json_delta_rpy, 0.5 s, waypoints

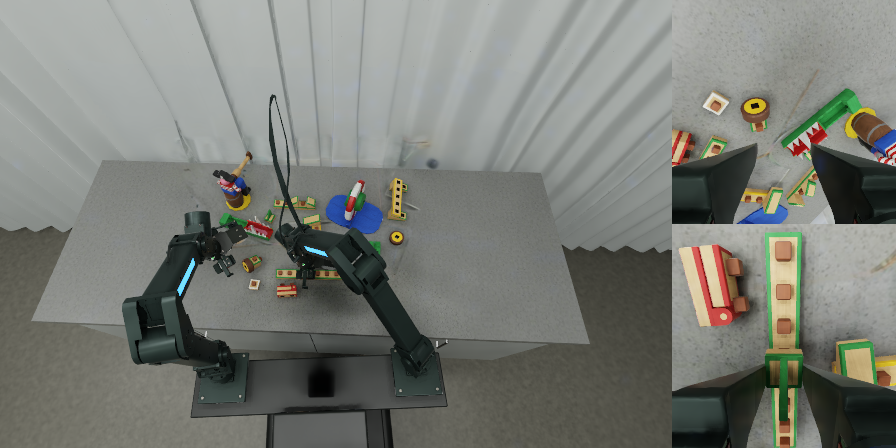R 304 43 51, -1 -2 -100, 100 -6 -1, 31. L 322 286 188, 34 -1 -94, 81 51 28, 48. Camera -93 -45 1137, 46 -1 -89, -3 -100 -1

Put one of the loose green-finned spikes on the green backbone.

{"right": {"position": {"x": -0.6, "y": -0.9, "z": -3.5}, "rotation": {"roll": -0.1, "pitch": 0.4, "yaw": -0.1}, "grip": 0.19}, "left": {"position": {"x": 1.3, "y": 3.1, "z": 2.1}, "rotation": {"roll": 0.9, "pitch": -0.3, "yaw": 0.0}, "grip": 0.58}}
